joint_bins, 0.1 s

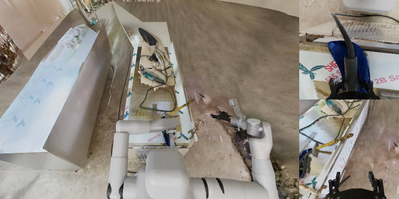R joints -16 79 43 -99 63 61 36, 460 -439 248, 74 32 -60, 37 -93 -4, 70. L joints -106 1 109 -84 -10 -2 -68, 385 -100 23, 14 -9 -99, -10 99 -10, 28. Camera -52 77 1051, 63 -1 -78, -1 -100 1

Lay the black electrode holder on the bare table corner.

128 128 128 128 128 128 128 255 126 128 127 128 128 128 126 0
